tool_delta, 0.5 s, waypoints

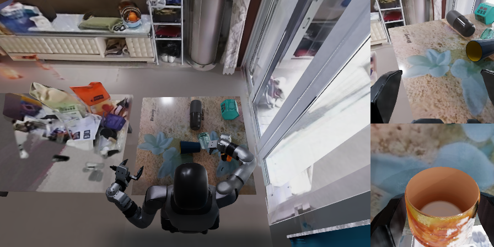R 226 1132 462, 17 98 -8, 29 3 96, 64. L -248 998 357, 39 27 88, 91 0 -41, 81. Camera 1182, 0 86 51, 100 0 0

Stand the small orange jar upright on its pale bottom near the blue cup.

R559459467502565496459 L500500500
